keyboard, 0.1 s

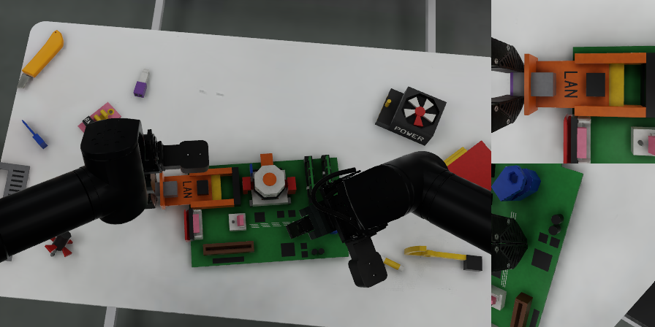R 95 1130 232, -34 94 3, -86 -30 -41, 0. L -185 1124 307, 1 100 0, 7 0 -100, 28. Camera 1158, 0 95 31, 100 0 0

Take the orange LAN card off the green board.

R> r1 L> a2 x12
